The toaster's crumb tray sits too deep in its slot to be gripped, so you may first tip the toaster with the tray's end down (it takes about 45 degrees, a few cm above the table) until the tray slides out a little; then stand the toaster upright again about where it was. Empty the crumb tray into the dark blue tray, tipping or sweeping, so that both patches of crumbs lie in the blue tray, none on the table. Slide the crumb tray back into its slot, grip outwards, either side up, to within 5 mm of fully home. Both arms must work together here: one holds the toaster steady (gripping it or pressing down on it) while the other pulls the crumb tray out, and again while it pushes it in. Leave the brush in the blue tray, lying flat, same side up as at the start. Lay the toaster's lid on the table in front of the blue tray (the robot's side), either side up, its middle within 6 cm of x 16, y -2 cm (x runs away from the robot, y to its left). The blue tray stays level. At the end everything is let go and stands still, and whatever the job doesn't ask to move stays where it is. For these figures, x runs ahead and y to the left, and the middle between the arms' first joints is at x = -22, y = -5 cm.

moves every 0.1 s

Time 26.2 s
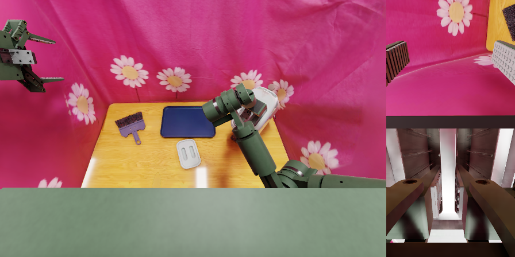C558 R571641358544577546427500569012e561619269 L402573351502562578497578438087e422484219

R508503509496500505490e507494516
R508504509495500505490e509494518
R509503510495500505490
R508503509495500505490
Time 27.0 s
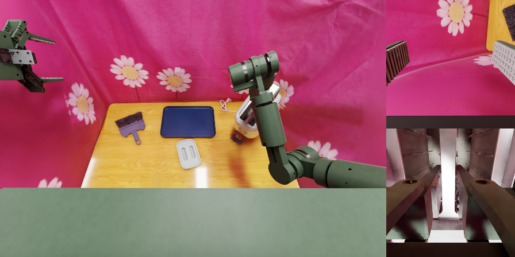C558 R578645366530590532427500569012e565612282 L402573351502562578497578438087e422484219

R504505505494500505490
R505509505492500508490
R504506504494500506490
R503506503495501505490e491486507
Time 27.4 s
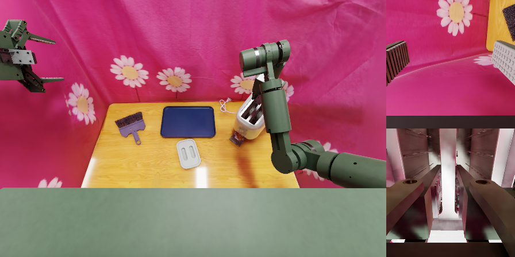C558 R580648367522595523427500569012e566607288 L402573351502562578497578438087e422484219

R502509503494500506490e489483508
R501509502493500507490
R501504502496500504490
R501503502497500502490
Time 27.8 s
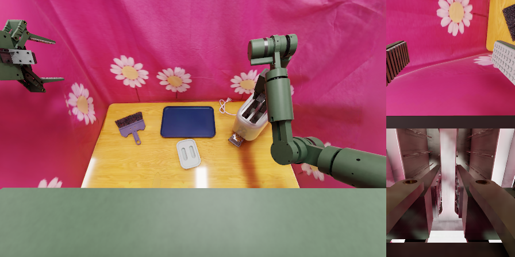C558 R580651368514598515427500569012e564602291 L402573351502562578497578438087e422484219

R501507501496500504490e494487506
R502506502496500504490e493485506
R499506501496500504490
R500505501496500504490
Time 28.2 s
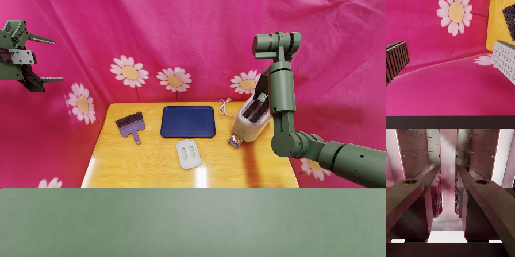C558 R581654369508599509428500569012e563597294 L402573351502562578497578438087e422484219

R501505501497500503490
R501504501498500502490e496489504
R500504500497500502490e494487504
R498504500497500503490
